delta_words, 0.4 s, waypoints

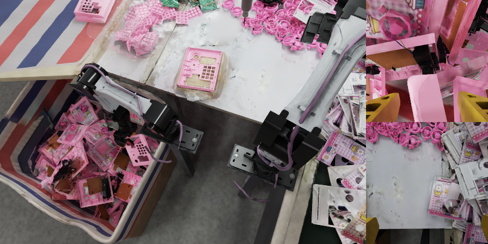R 295 564 414, 16 89 43, 92 2 -39, 94. L -416 1204 396, -17 92 -36, 39 40 83, 56. Camera 863, -11 92 37, 99 12 0

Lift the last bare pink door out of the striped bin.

R right 0 L left 4 down 1 away 2 tipaway 0 close 21
